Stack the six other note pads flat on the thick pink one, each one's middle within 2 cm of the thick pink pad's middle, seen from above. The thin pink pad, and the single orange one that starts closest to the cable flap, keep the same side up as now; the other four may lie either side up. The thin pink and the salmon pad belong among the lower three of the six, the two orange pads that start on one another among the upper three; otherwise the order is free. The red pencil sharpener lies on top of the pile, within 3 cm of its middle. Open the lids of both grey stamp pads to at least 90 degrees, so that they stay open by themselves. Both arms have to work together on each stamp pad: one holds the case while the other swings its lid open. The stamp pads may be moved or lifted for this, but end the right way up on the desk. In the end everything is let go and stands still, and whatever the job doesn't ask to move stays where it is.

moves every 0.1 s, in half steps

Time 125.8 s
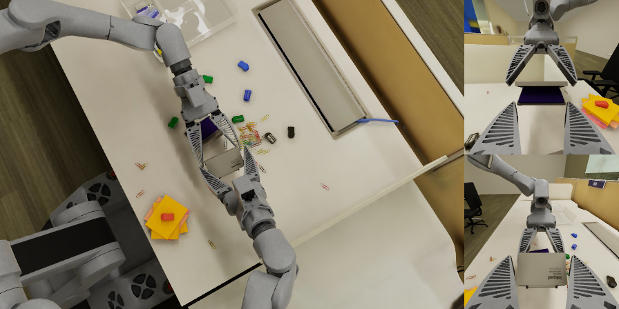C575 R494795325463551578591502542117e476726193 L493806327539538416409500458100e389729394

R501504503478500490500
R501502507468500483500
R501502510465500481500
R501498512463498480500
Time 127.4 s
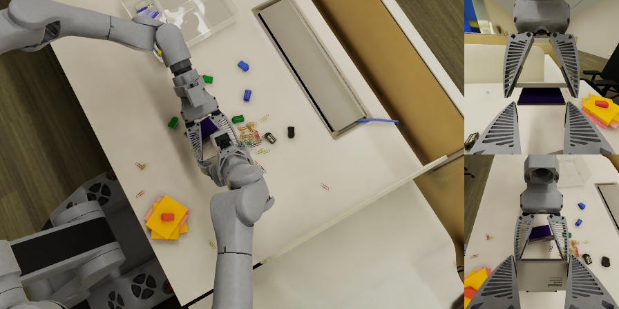C575 R492799328480588543591501542109e488714214 L492806327539538416409500458100e389729394

R501500498500500500488
R501500498500500500494
R501500498500500500494
R503494495500500500494
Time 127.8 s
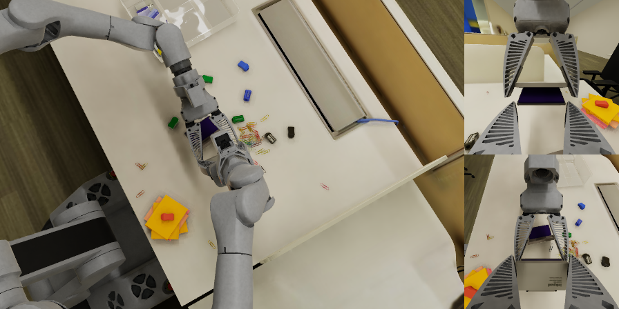C575 R492799328480588543591501542109e488714214 L492806327539538416409500458100e389729394

R505490491500500500504
R507482483
R509474480
R511474476
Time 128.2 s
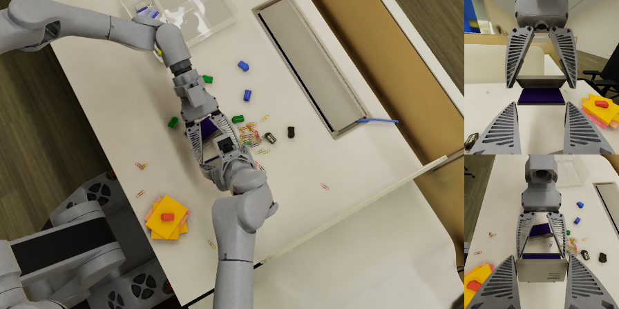C575 R494796324480588542591501541109e488712211 L492806327539538416409500458100e389729394

R511476476
R512480474
R512484474
R512488474
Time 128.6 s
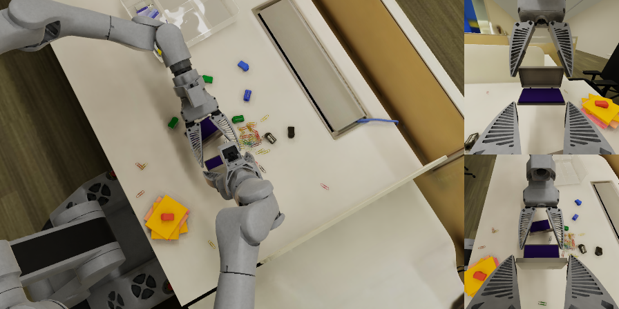C575 R497793319480588542591501541108e486711206 L492806327539538416409500458100e389729394

R512490474501500498504
R512492474
R511496479
R507496488
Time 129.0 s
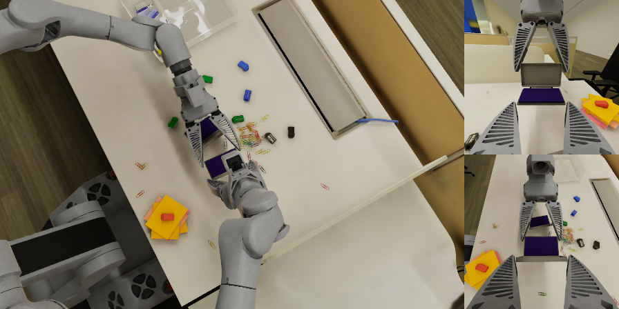C575 R499793314481589542591501541106e485710202 L493806327539538416409500458100e389729394

R506498489502498501504
R506498489
R505500491
R505500491
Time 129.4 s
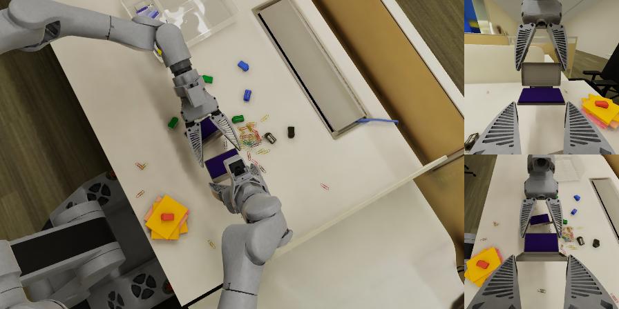C575 R500793311480588542591501541105e484711200 L493806327539538416409500458100e389729394

R504500493
R504500493
R504502493500500500504
R504502493
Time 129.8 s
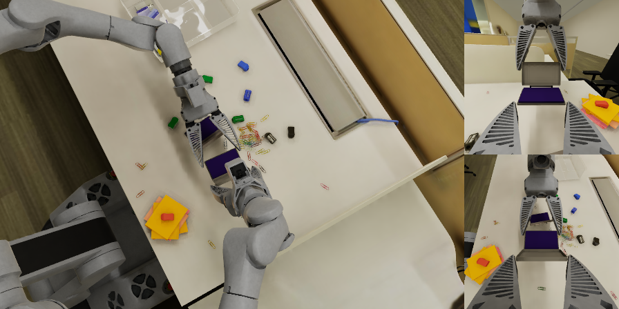C575 R501794310480588542591501541105e483711199 L493806327539538416409500458100e389729394

R502502496e497510496
Re496510498
hold
hold
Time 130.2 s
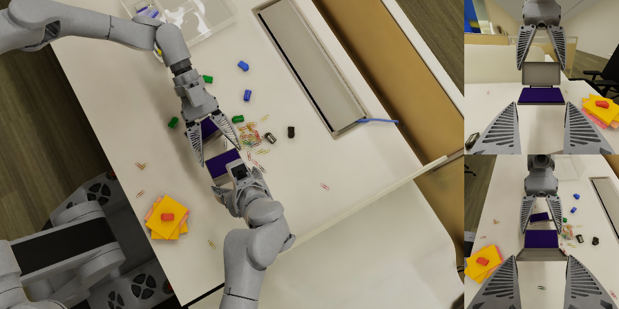C575 R501794310480588542591501541104e483712199 L493806327539538416409500458100e389729394

hold
hold
L498500499500500500521
L500500500500500500522
L494496506500500500517
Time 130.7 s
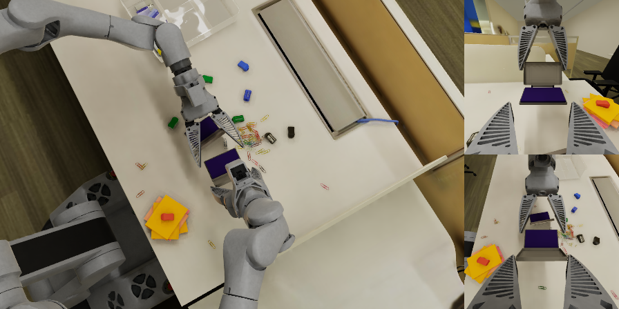C575 R501794309480588542591501541104e483712199 L493806328539538416410500457118e389729394

L491494509
L482484529
L478474545
R496508498500496500500 L478464554
